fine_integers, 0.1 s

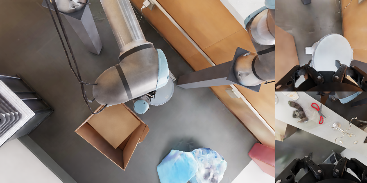R 373 -469 1226, 48 3 -88, -1 100 3, 88. L -245 -99 352, 29 -19 -94, 79 -51 34, 87. Camera -309 89 1525, 5 -10 -99, 34 -93 11
37257,-46930,122605,-52,26413,371,8759,-24458,-9902,35208,24771,13529,2337,8715

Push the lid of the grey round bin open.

37257,-46931,122605,-53,26413,371,8760,-24273,-10125,32755,24772,13533,2342,8716
